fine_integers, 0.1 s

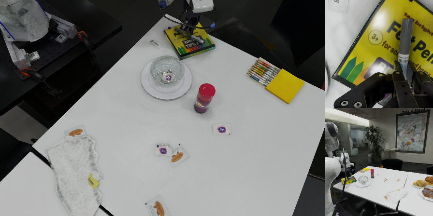R 447 426 34, -1 2 -100, -15 99 2, 14. Camera 801 -134 653, -30 34 -89, 74 67 1
44722,42582,3366,2381,-31247,-264,1421

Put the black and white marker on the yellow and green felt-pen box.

44608,42430,3557,2405,-31245,-260,0
